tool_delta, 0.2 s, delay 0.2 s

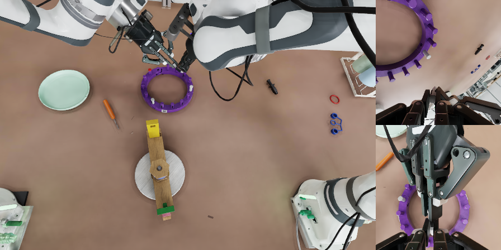R 30 544 448, -36 92 13, 37 2 93, 10. L 4 538 459, 75 58 -31, 65 -55 52, 13. Camera 706, 10 92 39, 99 -10 0

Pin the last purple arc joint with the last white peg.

R500501500500500501521 L500501499500500500487
